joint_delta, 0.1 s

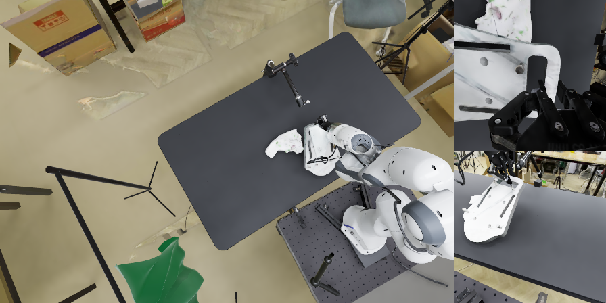R joints 86 11 -92 -161 -26 191 121, 483 -26 165, 48 -13 -87, 87 -9 49, 22. Camera 329 530 1300, 20 -10 -97, -45 -89 0

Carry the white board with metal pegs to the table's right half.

R350465546520513501482478
